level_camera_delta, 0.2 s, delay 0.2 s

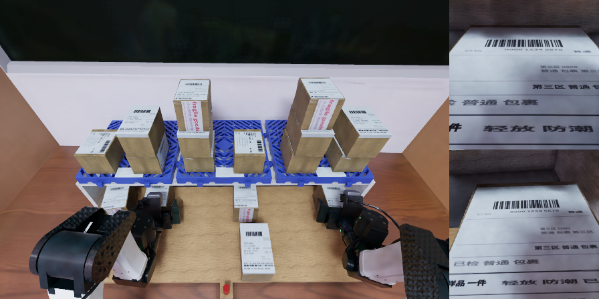R 368 629 382, 6 32 95, 100 1 -7, 96. L -225 642 394, -4 24 97, 100 0 5, 96. Camera 713, 0 70 71, 100 0 0

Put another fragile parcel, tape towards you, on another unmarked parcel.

R500500500501499500460 L499500500500500500460
